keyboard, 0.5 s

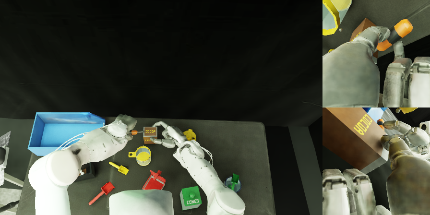R -23 1228 507, -94 33 11, -14 -7 -99, 49, tips -57 -66 198, -56 -127 198, -28 -80 96, -7 -84 89, 10 -90 78. L -133 1217 510, 0 100 3, 3 -3 100, 16, tips -41 82 191, -41 107 192, -26 77 97, -6 78 93, 13 85 83. Camera 1311, 1 88 47, 100 -1 0

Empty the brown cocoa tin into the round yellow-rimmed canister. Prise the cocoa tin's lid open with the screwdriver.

R> x15 L> d3 f7 l8 x16
